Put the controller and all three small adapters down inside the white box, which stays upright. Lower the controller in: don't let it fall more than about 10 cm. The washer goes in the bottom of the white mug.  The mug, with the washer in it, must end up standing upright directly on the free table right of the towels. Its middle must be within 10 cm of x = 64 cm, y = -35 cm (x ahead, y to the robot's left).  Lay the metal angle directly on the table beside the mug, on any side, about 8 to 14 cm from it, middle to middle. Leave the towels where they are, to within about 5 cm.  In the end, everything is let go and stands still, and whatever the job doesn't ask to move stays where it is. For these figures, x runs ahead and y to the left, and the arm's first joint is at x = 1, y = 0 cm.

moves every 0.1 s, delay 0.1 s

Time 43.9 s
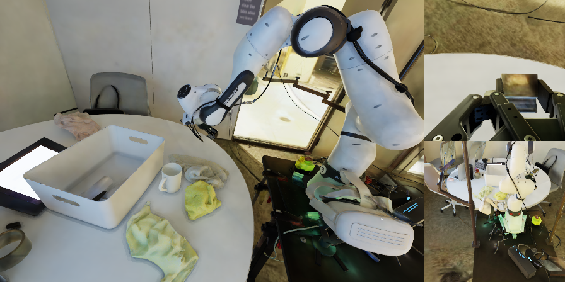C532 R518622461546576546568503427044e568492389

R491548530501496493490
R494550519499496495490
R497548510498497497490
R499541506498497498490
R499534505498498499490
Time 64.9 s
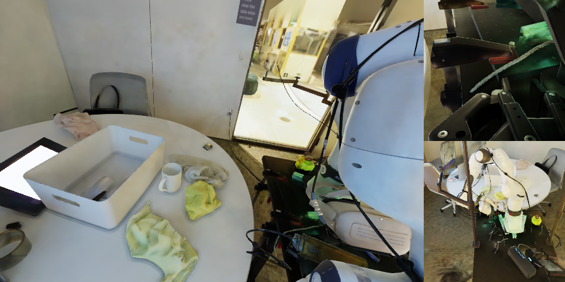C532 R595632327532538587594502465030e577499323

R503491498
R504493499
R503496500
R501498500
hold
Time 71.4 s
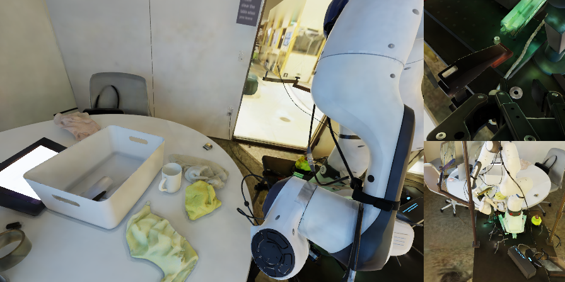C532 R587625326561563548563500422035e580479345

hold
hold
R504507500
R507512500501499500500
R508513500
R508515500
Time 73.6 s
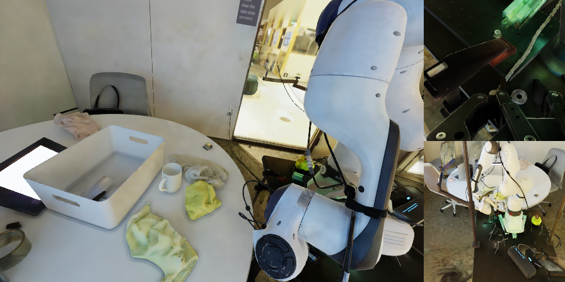C532 R591633328560563549564499423035e576483344

R498503498
R498502498
R498502498
R498502498
R498502498500500500465
R498502498500500500465
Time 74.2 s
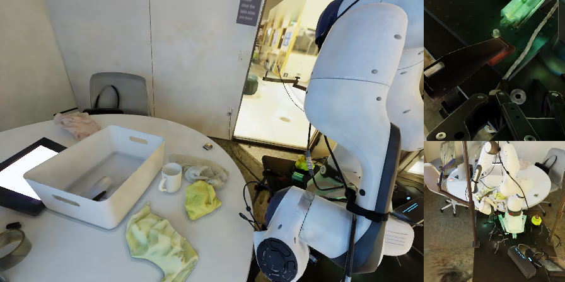C532 R591633328560563550564500423032e576484343

R498502498500500500469
R498503500499501500479
R498503501499501500483
R498503501499501500483
R499503501499501500483
R499503501
R498503501
R499503501
R499503501
R498503501
R499503501
R499503501
R499503501
R498503501
R499503501
R499503501
R498503501
R493494500
R487485498498501501490
R476477501496502504490
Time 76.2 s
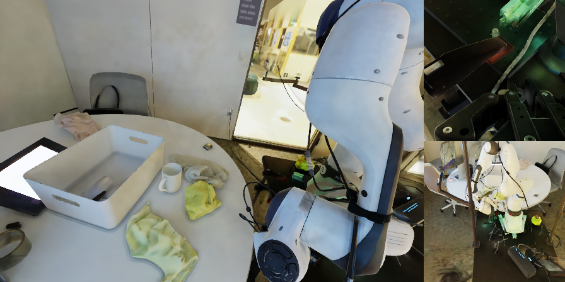C532 R590633327559563550564501423017e577482343

R467468505494502507490
R461464513491502509490
R458464519489502510490
R460466523488501511490
R463471527487502512490
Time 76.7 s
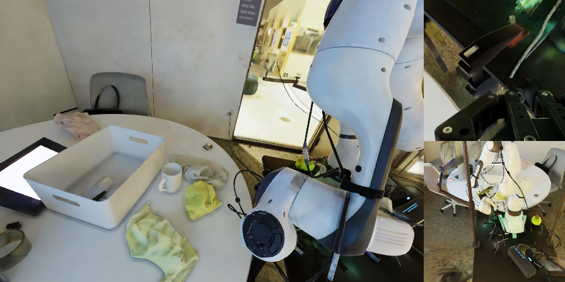C532 R574626329553574542560501420017e582476349

R465475528487502512490
R466478528487502513490
R466480528487502512490
R467481528487502512490
R467482527487502512490
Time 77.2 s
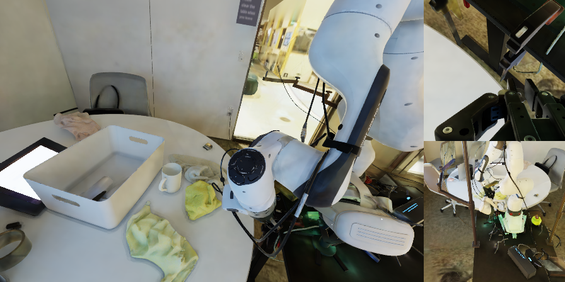C532 R557621337541587528556500417017e590468357

R467482526487502512490
R468482525488503511490
R468482524488504510490
R468482523489504510490
R468482523490504509490
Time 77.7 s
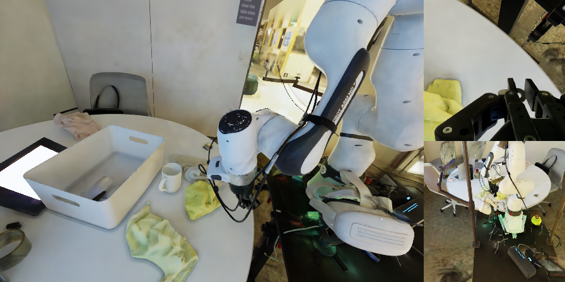C532 R541618346528595515552498415017e594465363

R467482523490504509490
R466482522491505508490
R463482522492505508490
R462482522493505508490
R461482521493505507490
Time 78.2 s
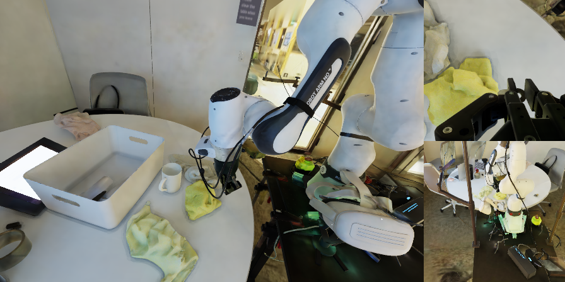C532 R526614355517598505546497411017e595464367

R461482521494506506490
R461484520494506506490
R460485520495506505490
R460487520496506505490
R459488520496506504490
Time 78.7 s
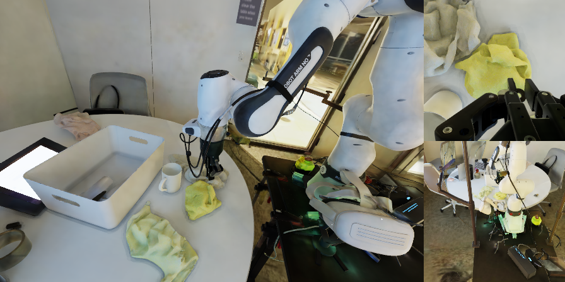C532 R511608364509600501538498408017e594465370

R459489520497507504490
R458490520497507503490
R459490520497508503490
R459493521497509502490
R459495521498509502490
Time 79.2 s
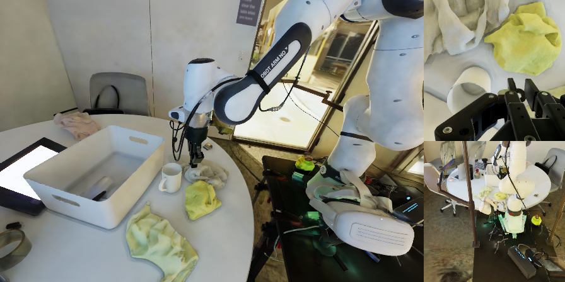C532 R494604373501600501531501405017e589468373

R459498521498509501490
R462504519498509501490
R466509517497508500490
R474511513497507500490
R481515510497505499490
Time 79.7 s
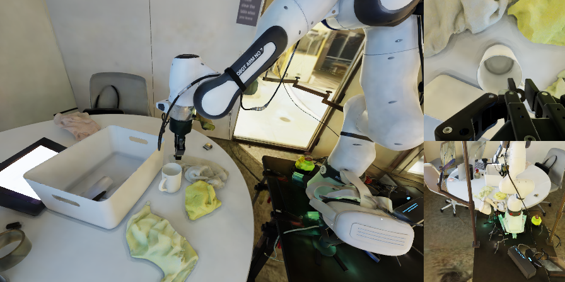C532 R480605380496600501521502402017e581473375

R487516506497504499490
R490515504498503499490
R492513503498503500490
R493509503498502500490
R495507502
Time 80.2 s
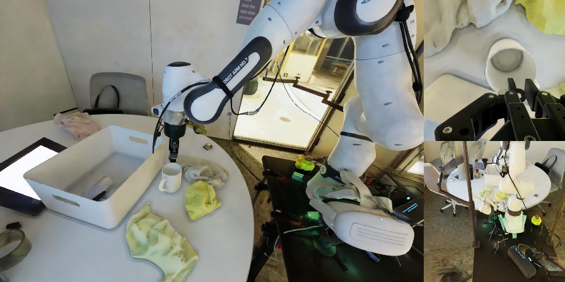C532 R476611382497600501518502402017e576478376

R496506501
R497507501
R498508501
R499507501
R499505501
